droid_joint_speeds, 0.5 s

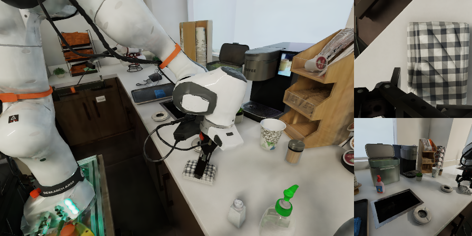R joints 6 12 -30 -131 14 129 13, 428 -174 32, -19 17 -97, 74 67 -3, 88. Camera 202 -547 484, 34 80 -49, 90 -43 -9

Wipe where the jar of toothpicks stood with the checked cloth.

[0.01, -0.01, 0.00, -0.01, -0.02, 0.03, 0.02, 0.00]
